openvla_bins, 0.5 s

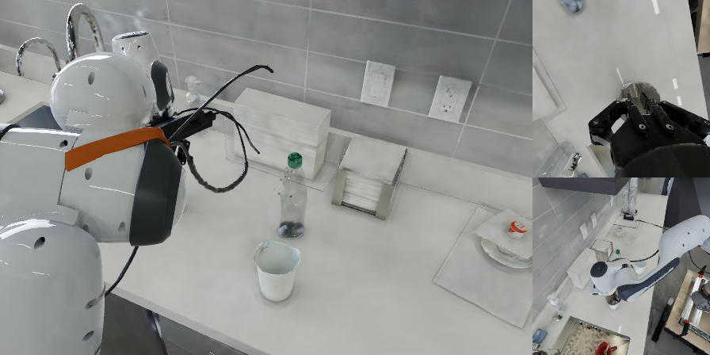R -226 9 1016, 9 81 58, -73 45 -51, 26. Camera 950, 0 -75 -66

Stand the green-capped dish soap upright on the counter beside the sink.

128 115 116 128 128 128 78
